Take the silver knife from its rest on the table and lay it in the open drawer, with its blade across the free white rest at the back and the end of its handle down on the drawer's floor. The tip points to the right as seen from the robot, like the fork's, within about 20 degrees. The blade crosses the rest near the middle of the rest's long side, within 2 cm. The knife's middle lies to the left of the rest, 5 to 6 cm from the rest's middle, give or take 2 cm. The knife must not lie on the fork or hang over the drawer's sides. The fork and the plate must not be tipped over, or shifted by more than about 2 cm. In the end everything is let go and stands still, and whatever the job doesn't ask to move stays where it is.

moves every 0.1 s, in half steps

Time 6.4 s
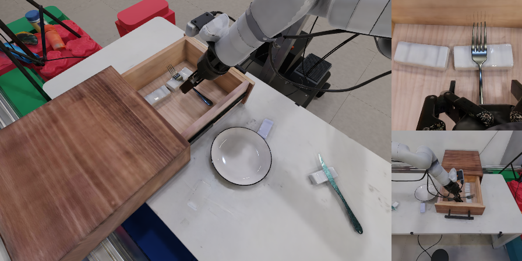C566 R498624354457586526564509577088e599519280

R511480493
R519460487
R530430481
R538414475
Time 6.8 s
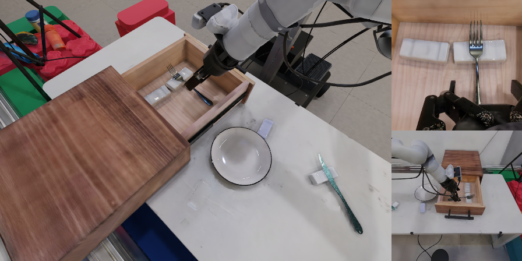C566 R504616352458587526564508576088e605517278

R553402463498504499500
R562398454495506496500
R573414440494508494500
R580430432491512495500
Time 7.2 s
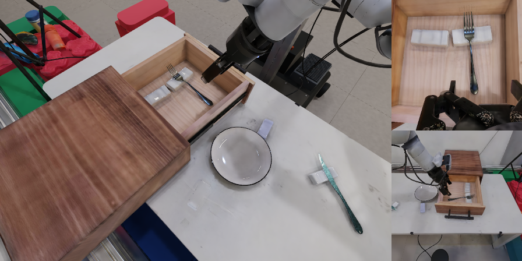C566 R518599342463589525569509572088e619515274

R590458421490512492500
R592474417491512490500
R592490415491514490500
R592494415489514490500
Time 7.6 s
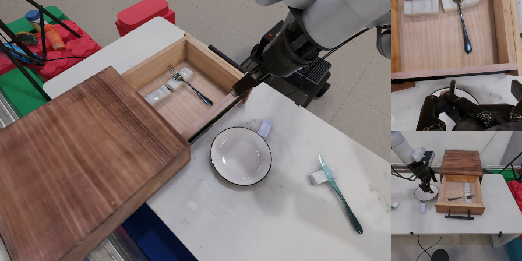C566 R537595325472594521577509563088e632518269

R595498414489514490500
R594498416489516488500
R594500416489516488500
R594500416487516489500
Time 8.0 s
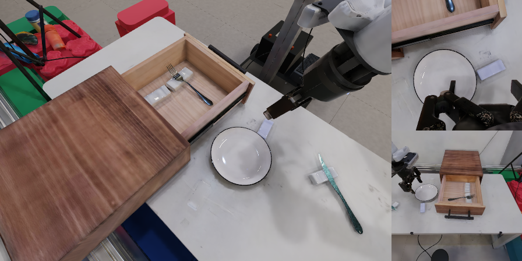C566 R556596308483597515586507551088e642523265

R595502414487516489500
R594502416489516490500
R594504416489514490500
R594504416489512490500e563520496
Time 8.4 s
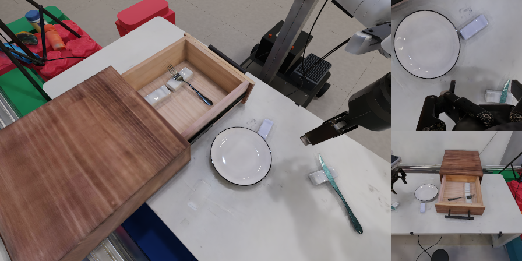C566 R576597291492599507592504540088e653529262

R592504415491512490500e568518500
R594504416490510492500
R588504422493508496500
R581506428495508496500
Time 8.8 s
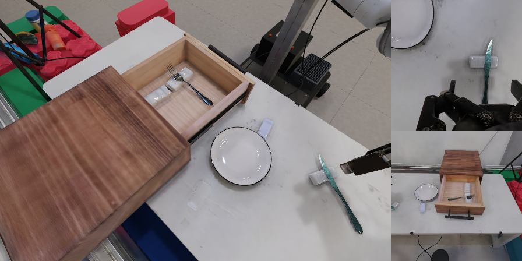C566 R594598274499600501595501531088e664535261

R567506438497504497500e558520505
R558506448e559504514
R546502459
R534500467
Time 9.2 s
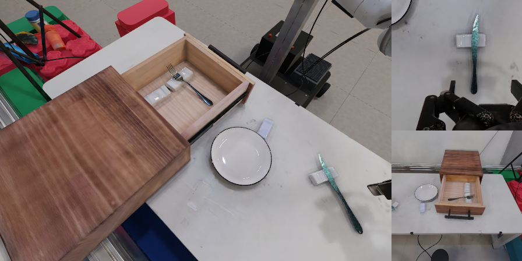C566 R605599264500600500595500530088e674538262

R516500484e522496510
R506498494e510492508
R500496500
hold
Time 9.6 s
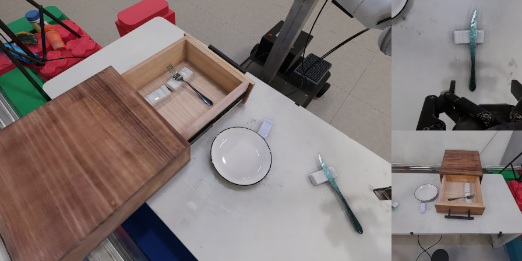C566 R607599263500600500595500530088e677539263

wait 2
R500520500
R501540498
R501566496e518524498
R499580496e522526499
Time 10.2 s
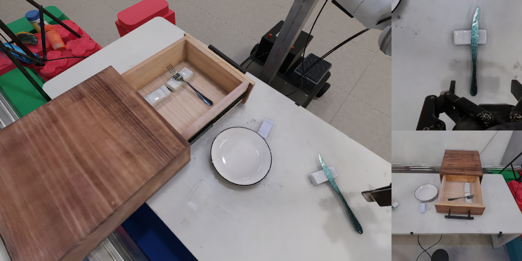C566 R607608262500600500595500530088e679542262

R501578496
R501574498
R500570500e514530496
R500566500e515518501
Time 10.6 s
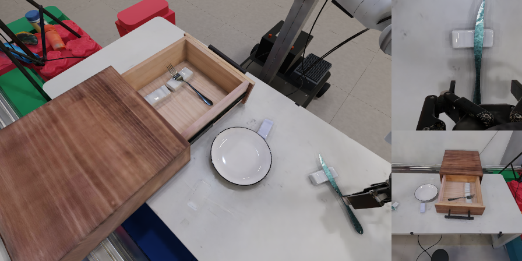C566 R607623262500600500595500531088e681550261

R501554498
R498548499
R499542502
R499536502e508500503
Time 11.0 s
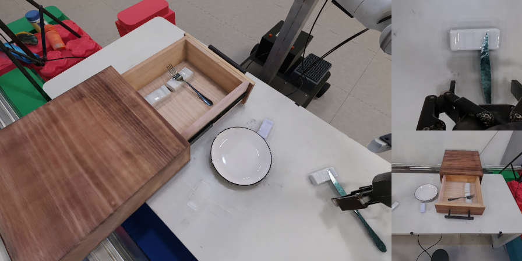C566 R607632262500600500595500530088e683554261

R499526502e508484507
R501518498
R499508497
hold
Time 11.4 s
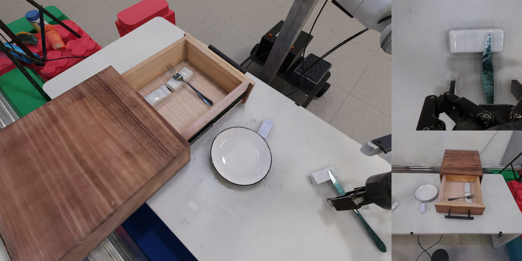C566 R607635262500600500595500531088e684553261

hold
hold
R511502485500498500460
R523502470500496500460
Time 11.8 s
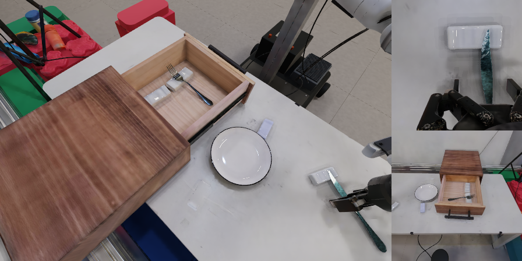C566 R609636260500600500595500531068e685555262

R525502464500490500461e523508508
R522500465499484502481e526488515
R522498465497484501493
R519496469499486502500
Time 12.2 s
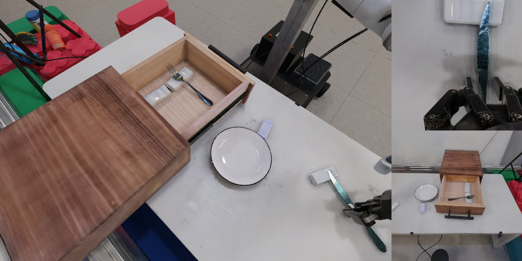C566 R614636253500600500592500540040e689555263

R514498477500490500500e516472514
R510498484e513458517
R510498491
R506500496
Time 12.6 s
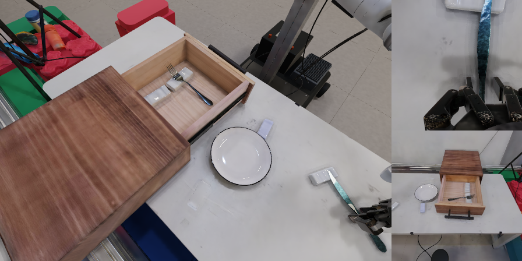C566 R615636250501600500590500543040e691551265

hold
hold
hold
R500498500500498500461
R500498500500498500461
